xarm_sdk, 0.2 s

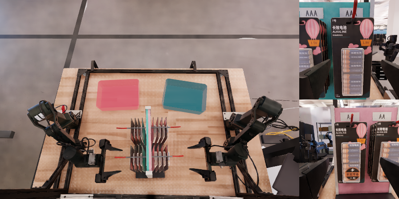R -211 -170 224, -1 99 17, 100 1 -1, 79. L -221 136 220, 1 -98 18, -100 -1 0, 79. Camera -312 -7 1026, 42 2 -91, 1 -100 -1
right.set_servo_cartesian([-210.9, -169.6, 224.4, -2.4, -80.4, -86.8])
right.set_gripper_position(845)
left.set_servo_cartesian([-221.3, 135.9, 220.2, -1.4, -79.8, 92.1])
left.set_gripper_position(840)

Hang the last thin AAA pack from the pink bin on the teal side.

right.set_servo_cartesian([-210.9, -169.7, 224.5, -2.8, -80.4, -86.4])
right.set_gripper_position(850)
left.set_servo_cartesian([-221.2, 144.3, 220.3, -0.4, -79.9, 91.3])
left.set_gripper_position(847)
